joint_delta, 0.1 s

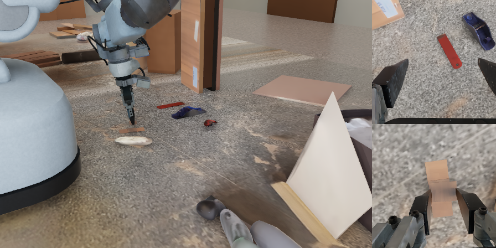R joints -28 76 -62 85 121 15 73, 279 22 42, 12 -6 -99, -38 -92 1, 30. L joints -2 -21 79 -106 -78 13 -13, 457 234 213, 53 -31 -79, -51 -86 0, 80. Camera -177 -990 507, 51 76 -40, 83 -55 0

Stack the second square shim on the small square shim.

R503501491503496485496495 L500500500500500500500501
